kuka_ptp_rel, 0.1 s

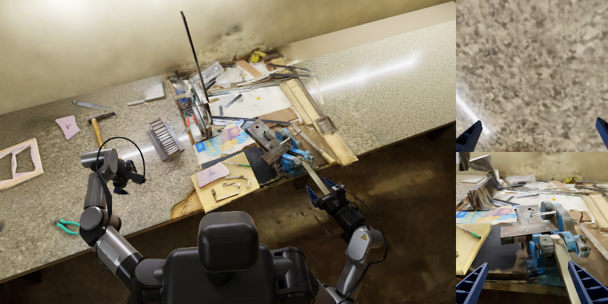R joints 16 -34 -57 -120 77 -68 45, 345 -416 203, 89 37 -26, 38 -92 2, 76. L joints -69 62 -45 -45 -94 -89 22, 484 406 57, 7 -15 -99, -94 32 -11, 100. Camera -106 -23 1255, 52 -3 -86, -7 -100 -1

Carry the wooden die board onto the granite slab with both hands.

L: PTP_REL {A1 -2.67, A2 1.18, A3 -4.12, A4 0.09, A5 3.25, A6 0.00, A7 -0.14}
L: GRIP(100.6)
